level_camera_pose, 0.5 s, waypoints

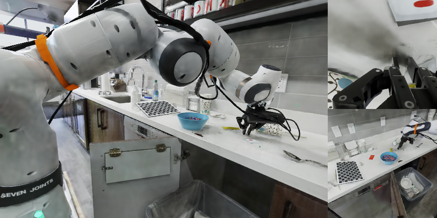R 429 274 775, 6 91 41, -99 0 14, 21. Camera 290, 1 21 98, 100 -3 0
R607569444506591541401500514021

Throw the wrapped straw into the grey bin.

R607569444511593534405500531020
